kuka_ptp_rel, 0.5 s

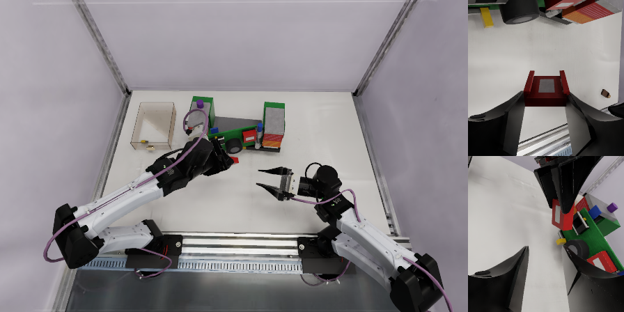R joints 32 42 19 22 -47 -33, 173 -65 218, 18 98 -2, 84 -15 53, 41. L joints -49 64 54 -26 -13 -56, 235 54 209, 69 -44 -57, -2 -81 59, 47. Camera -173 12 956, 50 1 -87, 2 -100 -1

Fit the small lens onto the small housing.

R: PTP_REL {A1 0.17, A2 0.22, A3 0.10, A4 0.45, A5 0.15, A6 0.43}
R: GRIP(41.0)
L: PTP_REL {A1 20.21, A2 -1.92, A3 -8.76, A4 15.25, A5 23.16, A6 -8.70}
L: GRIP(1.3)
